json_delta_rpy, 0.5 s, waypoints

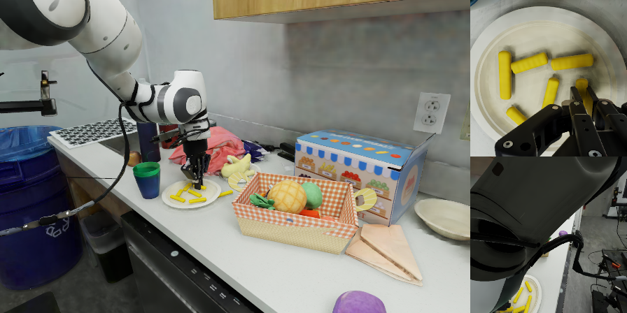R 625 295 20, -2 -2 -100, 94 35 -2, 11. Camera 189 -360 432, 62 68 -38, 73 -68 -3

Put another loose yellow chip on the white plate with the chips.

{"arm": {"position": {"x": 4.0, "y": 1.1, "z": -1.7}, "rotation": {"roll": 1.0, "pitch": -0.8, "yaw": 0.1}, "grip": 0.25}}
